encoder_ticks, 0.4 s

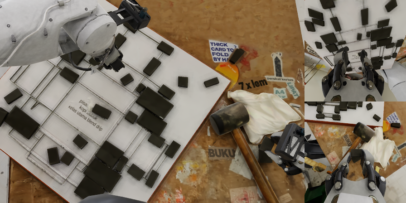R joints 31 -40 -65 -89 -29 -37 -19, 422 -205 104, 11 75 -66, 99 -14 0, 30. L joints -15 -47 22 -89 -12 14 -63, 477 215 141, 13 -7 -99, -47 -88 0, 33. Camera 184 4 981, 27 10 -96, 35 -94 0
2399,1593,1307,1033,1719,1628,1827,30,1875,1510,2294,1038,1914,2205,1335,33

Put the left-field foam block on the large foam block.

2321,1565,1312,1115,1648,1626,1756,19,1886,1591,2272,1001,1951,2190,1347,34
